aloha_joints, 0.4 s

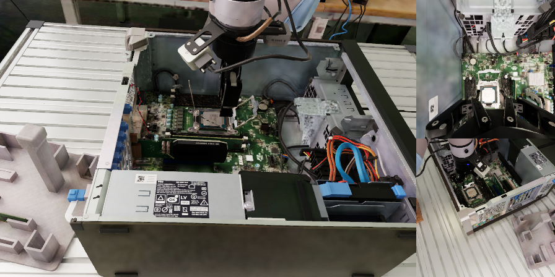R joints 60 -107 143 -127 -88 61, 328 -29 77, 1 0 -100, 100 -1 1, 53. Camera 810 -105 492, -67 7 -73, 2 100 8
[1.048, -1.873, 2.488, -2.210, -1.543, 1.067, 0.61]

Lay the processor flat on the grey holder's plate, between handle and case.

[1.022, -1.865, 2.493, -2.220, -1.541, 1.042, 0.60]
